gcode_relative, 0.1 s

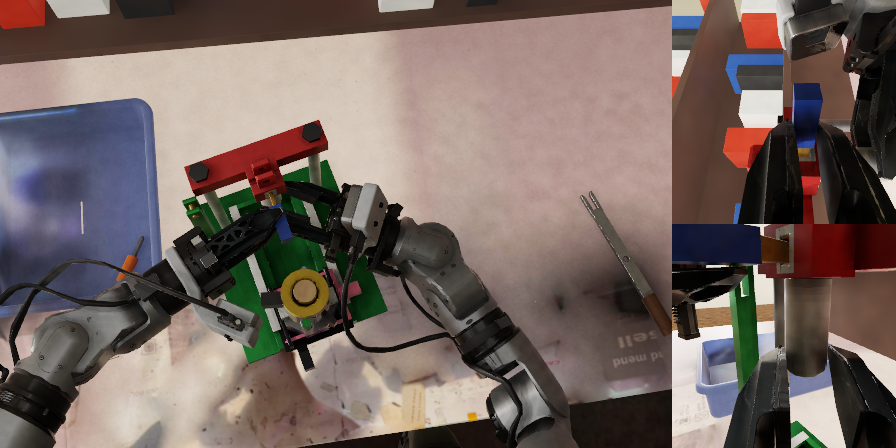R 352 63 147, 36 91 22, 93 -37 0, 22. L 316 64 200, 49 -87 0, 0 0 -100, 12. Camera 107 22 899, 27 -3 -96, -9 -100 0

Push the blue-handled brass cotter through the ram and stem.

T1 G91 G1 X0.0 Y0.0 Z0.0 A0.0 B0.0 C0.0 S0.0
T2 G91 G1 X2.7 Y1.1 Z0.0 A0.0 B0.0 C0.0 S0.0
